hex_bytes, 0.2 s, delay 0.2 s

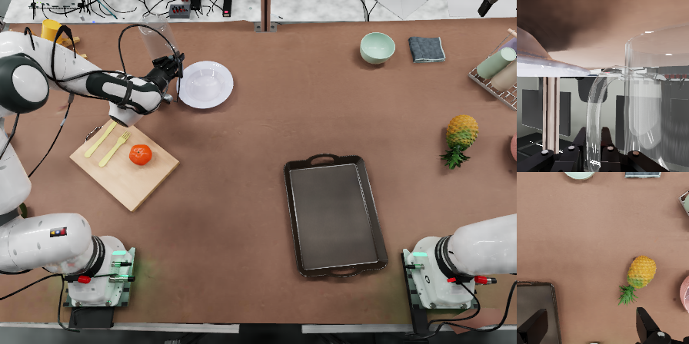R 561 549 607, -1 99 -10, 100 2 8, 89. L -315 924 827, 46 12 88, -89 2 46, 16. Camera 1026, -1 93 36, 100 2 0

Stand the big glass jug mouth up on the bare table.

800800800800800800010800800800800800800FFF
